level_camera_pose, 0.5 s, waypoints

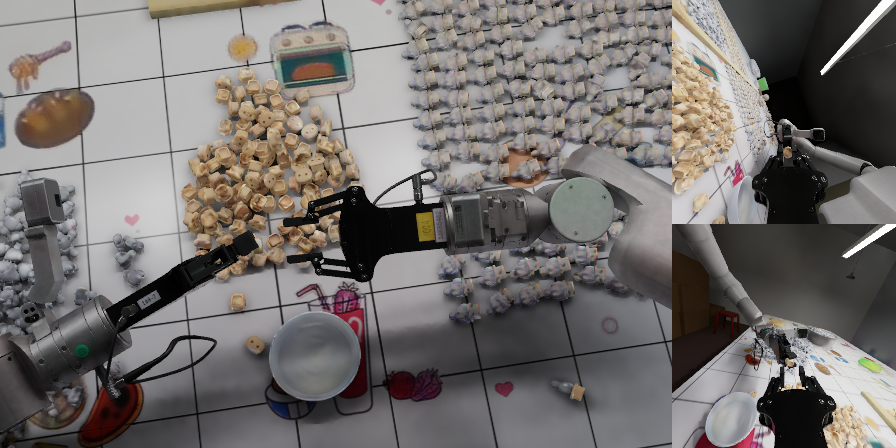R -32 743 240, -99 -1 -11, -10 -30 95, 27. L -87 746 235, 86 -12 50, 3 -96 -29, 15. Camera 894, 0 95 33, 100 0 0
R492686310401499489490470595027 L478686309586488550503404471015

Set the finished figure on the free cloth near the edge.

R490686309401499488489470595027 L478686309586488549503404471000
